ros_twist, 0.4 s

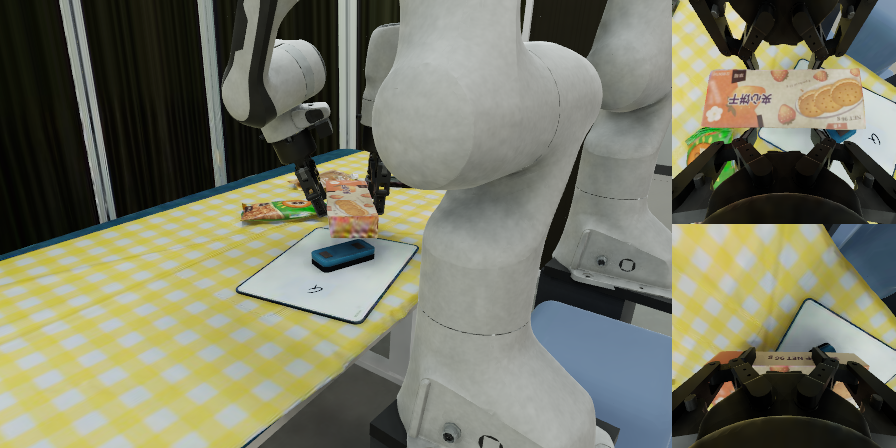R 374 -81 78, 5 5 -100, -70 72 0, 85. L 450 -7 77, -28 -27 -92, -70 72 1, 85. Camera -184 667 412, 61 -69 -38, -75 -66 0

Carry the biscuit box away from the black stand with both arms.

right_twist: {linear: {x: 0.004, y: 0.126, z: 0.000}, angular: {x: 0.04, y: -0.04, z: 0.26}}
right_gripper: {position: 0.085}
left_twist: {linear: {x: -0.015, y: 0.141, z: 0.001}, angular: {x: 0.04, y: -0.03, z: 0.25}}
left_gripper: {position: 0.085}
